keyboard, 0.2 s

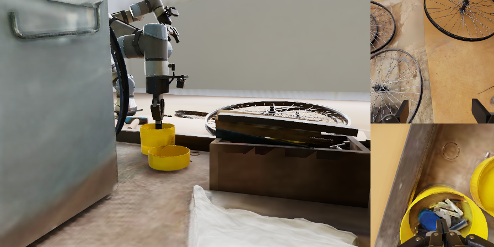R -89 169 847, 1 100 -1, -7 -1 -100, 4. L -63 -199 1609, 42 87 -26, -53 0 -85, 88. Camera 251, 0 18 98, 100 1 0

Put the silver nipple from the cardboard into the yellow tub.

R> x4
